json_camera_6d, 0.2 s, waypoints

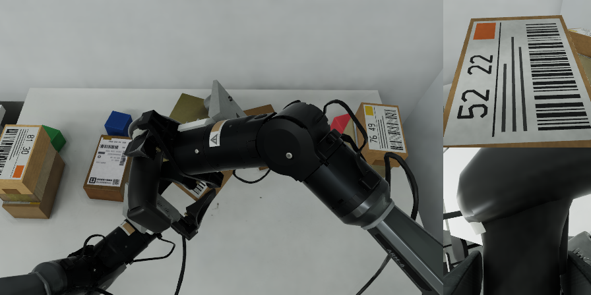R -101 17 498, -79 14 60, 56 56 61, 53. L -52 66 660, 69 -58 45, 73 50 -47, 80. Camera 779, 3 -55 -83
{"right": {"position": [-0.101, 0.017, 0.498], "rotation": [0.253, -0.814, 0.524, 0.558, 0.565, 0.608], "gripper": 0.053}, "left": {"position": [-0.052, 0.066, 0.660], "rotation": [-0.047, -0.647, -0.761, 0.727, 0.500, -0.471], "gripper": 0.080}}

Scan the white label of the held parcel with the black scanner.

{"right": {"position": [-0.090, 0.014, 0.505], "rotation": [0.246, -0.817, 0.522, 0.558, 0.560, 0.612], "gripper": 0.012}, "left": {"position": [-0.062, 0.062, 0.665], "rotation": [-0.049, -0.648, -0.760, 0.727, 0.498, -0.472], "gripper": 0.040}}
